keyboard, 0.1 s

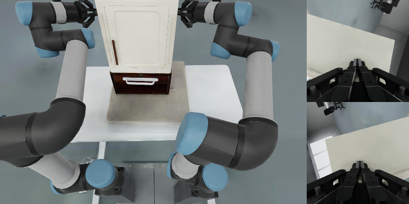R 114 469 763, -69 36 62, 0 87 -50, 1. L -246 478 769, 71 36 61, 0 -87 50, 1. Camera 1050, 1 85 53, 100 -1 0

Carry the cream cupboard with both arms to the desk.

R> a1 x1 L> d1 x1
